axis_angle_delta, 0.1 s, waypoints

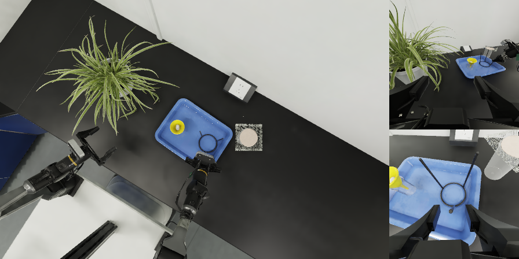R 463 -213 84, 63 16 -76, 24 -97 -1, 43. L 300 188 196, 91 -32 -25, -33 -94 -1, 96. Camera 441 -170 1126, 10 6 -99, 52 -85 0

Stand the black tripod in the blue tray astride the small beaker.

right position: 0.4 0.2 0.7; rotation: -0.02 -0.89 0.45 1.2; gripper: 0.0
left position: 0.1 0.0 0.0; rotation: -0.60 -0.05 0.80 0.5; gripper: 9.7
